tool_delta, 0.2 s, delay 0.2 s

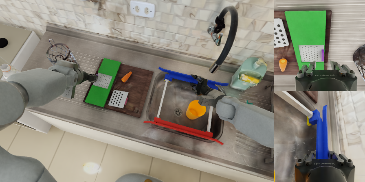R 296 874 473, -29 53 80, 17 -79 59, 35. L -229 829 459, 14 87 48, -96 0 28, 43. Camera 1025, 0 91 41, 100 0 0

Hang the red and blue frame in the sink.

R497487508500500499465 L500500500500500500501
